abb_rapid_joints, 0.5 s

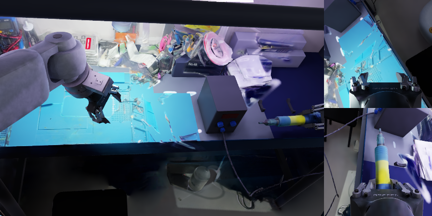R joints 48 28 -131 70 39 36 -30, 517 -456 65, 37 48 -79, 90 1 43, 36. L joints -26 -29 75 -96 -14 0 56, 519 185 129, 18 -40 -90, -81 46 -37, 70. Camera -4 212 864, 58 -19 -80, -12 -98 14
T_ROB_R: MoveAbsJ [48.4,28.2,-131.3,70.2,38.7,35.8,-30.3], vmax, fine, tool0;
T_ROB_R: g_MoveTo 35.7;
T_ROB_L: MoveAbsJ [-26.0,-29.4,75.0,-95.9,-13.8,-0.1,56.4], vmax, fine, tool0;
T_ROB_L: g_MoveTo 70.0;

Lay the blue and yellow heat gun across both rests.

T_ROB_R: MoveAbsJ [34.9,35.5,-120.2,56.8,44.4,37.7,-34.8], vmax, fine, tool0;
T_ROB_R: g_MoveTo 0.0;
T_ROB_L: g_MoveTo 70.2;
